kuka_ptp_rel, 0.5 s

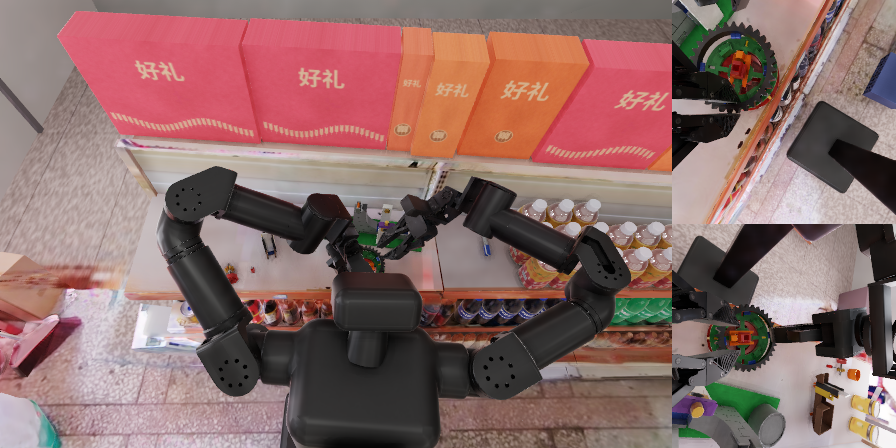R joints -106 -59 102 -116 -53 20 62, 356 -60 114, -25 63 -74, 93 36 0, 32. L joints -133 33 -122 -136 34 27 -53, 306 42 68, 3 -8 -100, -52 85 -8, 14. Camera -167 46 1088, 53 3 -85, 8 -100 1

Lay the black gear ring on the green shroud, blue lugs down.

R: GRIP(32.6)
L: PTP_REL {A1 0.34, A2 -0.34, A3 -0.65, A4 -0.45, A5 -1.32, A6 -0.25, A7 0.64}
L: GRIP(0.0)
